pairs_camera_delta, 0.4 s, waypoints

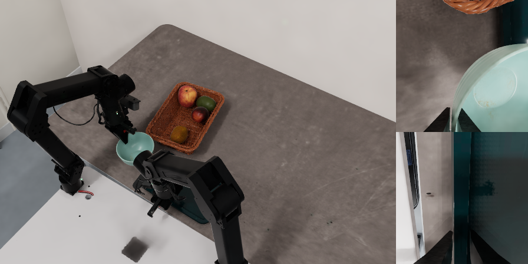R -87 217 1276, 9 51 85, 55 -74 39, 13. L -242 28 1335, 19 76 63, 70 35 -63, 4. Camera 1154, 0 -63 -78

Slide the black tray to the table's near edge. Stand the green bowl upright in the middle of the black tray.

R: position x=-2 y=+2 z=+5 rotation rx=-0.2 ry=+0.7 rz=+0.2 grip=+10 | L: position x=+0 y=+0 z=+0 rotation rx=+0.0 ry=+0.0 rz=+0.3 grip=-4
